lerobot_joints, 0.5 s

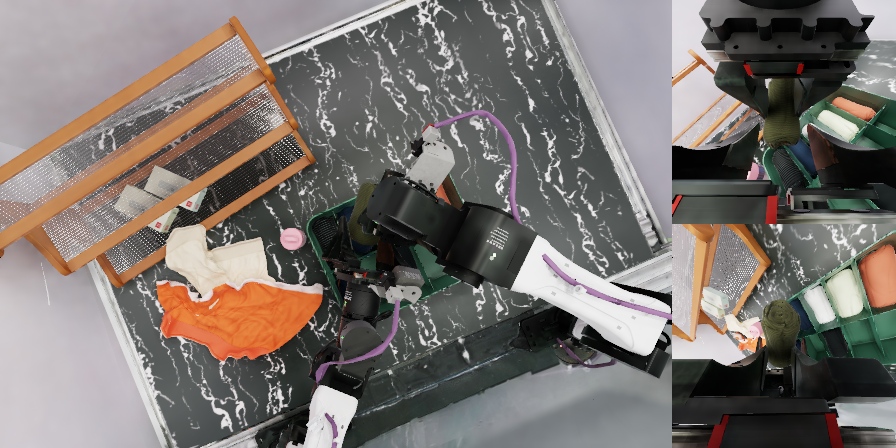R joints 41 117 124 -70 9 76, 357 14 219, 44 18 -88, -50 -76 -41, 32. L joints -45 84 36 45 -11 24, 346 35 192, 84 -54 -4, -51 -75 -42, 77. Camera 349 85 898, 3 -1 -100, -38 -92 0
{"right_j1.pos": 41.3, "right_j2.pos": 116.8, "right_j3.pos": 124.4, "right_j4.pos": -70.5, "right_j5.pos": 8.6, "right_j6.pos": 75.6, "right_grip.pos": 35, "left_j1.pos": -44.8, "left_j2.pos": 83.6, "left_j3.pos": 36.2, "left_j4.pos": 44.7, "left_j5.pos": -11.3, "left_j6.pos": 24.5, "left_grip.pos": 83}

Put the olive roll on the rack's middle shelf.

{"right_j1.pos": 41.3, "right_j2.pos": 116.5, "right_j3.pos": 124.4, "right_j4.pos": -70.5, "right_j5.pos": 8.6, "right_j6.pos": 75.6, "right_grip.pos": 28, "left_j1.pos": -44.8, "left_j2.pos": 83.6, "left_j3.pos": 36.2, "left_j4.pos": 44.7, "left_j5.pos": -11.2, "left_j6.pos": 24.5, "left_grip.pos": 79}
